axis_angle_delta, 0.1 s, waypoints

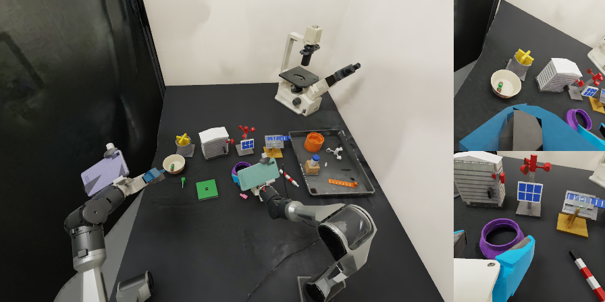R 452 -85 57, 82 29 -49, 34 -94 0, 110. L 331 265 267, 87 -14 -47, 10 -89 45, 33. Camera -112 -6 858, 66 1 -75, 1 -100 -1

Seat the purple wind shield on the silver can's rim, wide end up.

right position: 1.8 0.9 -1.2; rotation: 0.08 0.02 1.00 2.3; gripper: 11.0
left position: 0.0 -0.6 0.1; rotation: -0.74 0.40 -0.54 1.3; gripper: 3.4
